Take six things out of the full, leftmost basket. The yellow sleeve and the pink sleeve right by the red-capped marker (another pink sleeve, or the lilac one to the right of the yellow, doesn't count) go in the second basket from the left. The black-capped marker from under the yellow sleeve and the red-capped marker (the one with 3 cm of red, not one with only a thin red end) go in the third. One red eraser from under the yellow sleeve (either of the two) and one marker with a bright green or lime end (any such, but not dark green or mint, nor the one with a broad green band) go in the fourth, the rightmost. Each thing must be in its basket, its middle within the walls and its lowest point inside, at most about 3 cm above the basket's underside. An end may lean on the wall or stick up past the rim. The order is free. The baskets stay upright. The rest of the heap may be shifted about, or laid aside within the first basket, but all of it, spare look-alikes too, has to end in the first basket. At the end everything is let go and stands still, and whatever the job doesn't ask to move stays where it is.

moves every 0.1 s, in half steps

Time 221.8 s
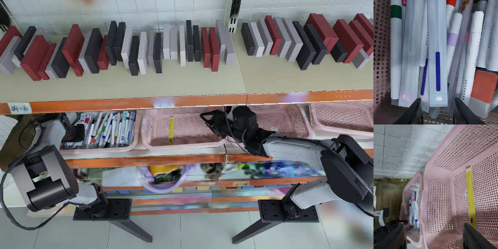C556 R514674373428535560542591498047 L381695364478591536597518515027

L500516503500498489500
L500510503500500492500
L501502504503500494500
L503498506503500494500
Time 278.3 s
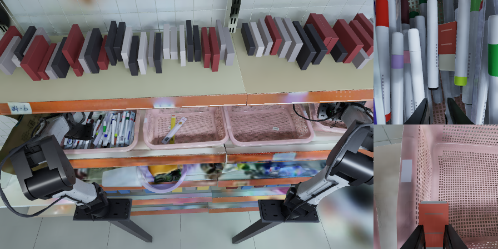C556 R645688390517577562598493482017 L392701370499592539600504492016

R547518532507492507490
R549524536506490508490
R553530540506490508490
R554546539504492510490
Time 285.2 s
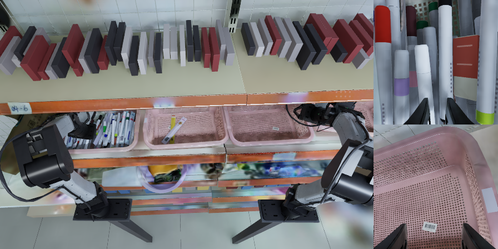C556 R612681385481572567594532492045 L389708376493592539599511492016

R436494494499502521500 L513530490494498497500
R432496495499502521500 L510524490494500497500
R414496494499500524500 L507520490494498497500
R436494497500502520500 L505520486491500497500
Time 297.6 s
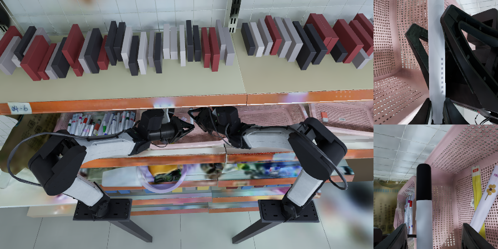C556 R502681381428536559543590498045 L504680365584539539541409502011

R496484507504502504500
R497488506
R499490504503500503460
R497494503501500501460
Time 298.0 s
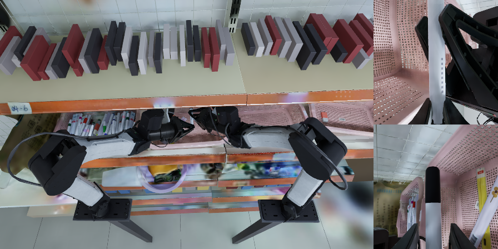C556 R501679382427534560542591500019 L504680365584539539541409502011

R499498501501500501475
R499498501501500501490
R499498501500500500490
R499498501500500500490
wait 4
L501500499499500501522
L501500499499500501522
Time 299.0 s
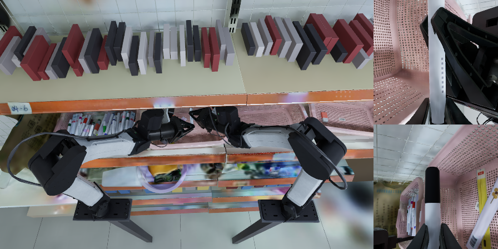C556 R501679382427533560542591501011 L504680365584539539541409502023

L501500499499500501517
R503506497
R504510496
R504510496
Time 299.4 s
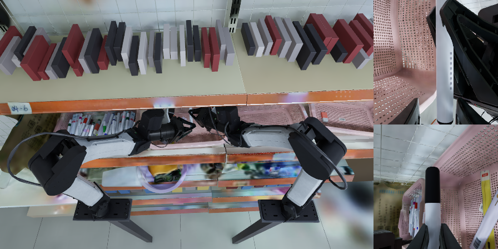C556 R501678383427533560542591501011 L504680365583539538542409502032

R504510496 L474486492
R504510496 L447476479
R504510496 L450476479
R504510496 L432488481503498508500
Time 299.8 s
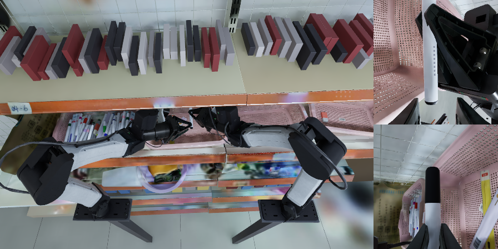C556 R501678383427533560542591501011 L499674363584537539541409500032

R504508496 L422514488502498518500
R503506497 L404530487500496528500
R518504498500500492490 L398534490502496533500
R534504500501500484490 L398538490502496535500
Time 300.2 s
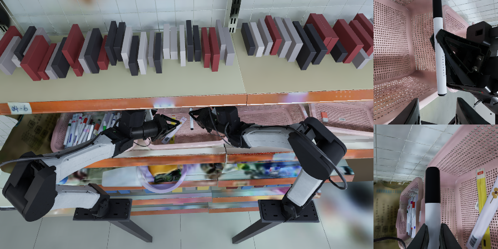C556 R502680382428535559544590499011 L486673364578544544550413498032

R541502498501500482490 L412544490500498534500
R557492499503500475490 L411548488500498534500
R569488501505500469490 L409546487502498535500
R568492499504500467490 L415538490502498533500
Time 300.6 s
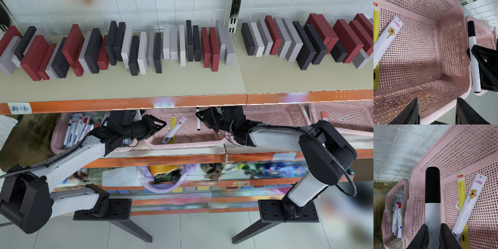C556 R510680382433543560553585498011 L473676366569554549562422498032

R571500496504498462490 L415538490502498533484
R575508495501498459490 L409540493502498535484
R569506495502498460490 L415534495502498533491
R574500499504500462490 L412528495505498532500
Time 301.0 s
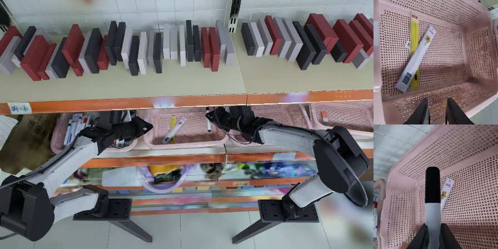C556 R519682381440554559565576497011 L462680366560562551572431498016

R575494500505500460490 L412524498506500534500
R572492503505500463490 L417518500507500532500
R575488506507500462490 L414516502506500534500
R575486509508500460490 L412514504508502535500
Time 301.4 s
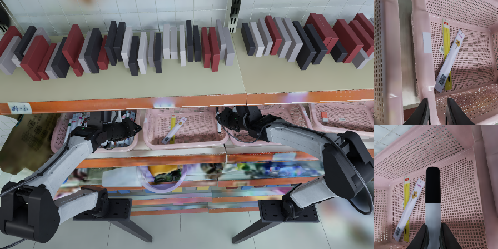C556 R529684380450564558577563497011 L449683367550569553582442498016

R569486509509500462490 L415510507507502532500
R574488510509500462490 L414514505506504534500
R577490510511500460490 L412516507505504535500
R574490513511502463490 L417518505503504534500
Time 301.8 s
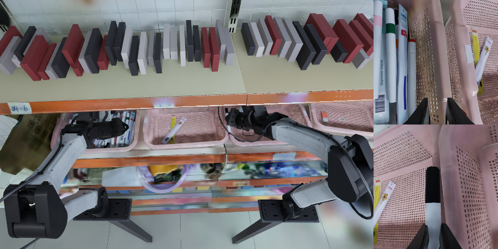C556 R540686381462572559587549497011 L436684369539573556589456497016

R577492513512502462490 L415520507503506534500
R577496513512502459490 L412518507503506534500
R575498512512502462490 L417516508503506534500
R579504510511502460490 L417516508503506534500
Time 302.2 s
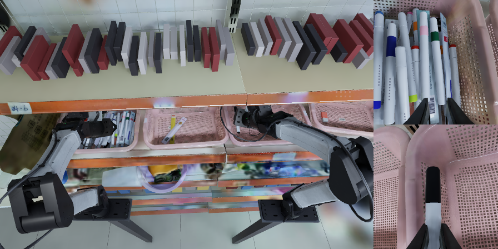C556 R551688383477574562595532498011 L421687371526578557596472495016

R585510507509504459490 L414516508505506535500
R579510508508504460490 L415514510505504532500
R578516509507502462490 L412512512505506532500
R578522512505502463490 L410508518508506535500
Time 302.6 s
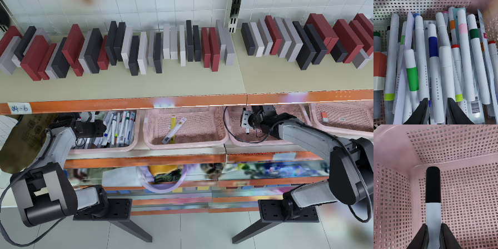C556 R560691384489576564598517497011 L410690372517581557598484493016

R574526513505502466490 L414506519508504535500
R561534518502500472490 L413508518508504535500
R548544522498500479490 L407508521509504537500
R538546524498500484490 L410506521509504534500
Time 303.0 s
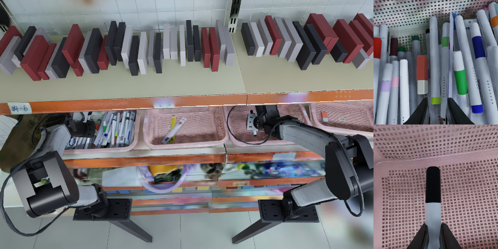C556 R570698385500578563600504496011 L396693374504581558600501491016

R533550524497500489490 L411510525509504534500
R527552524496498493490 L411510531509504534500
R520540522 L427508526509502528500
R516542521496498499490 L440516533509502523500
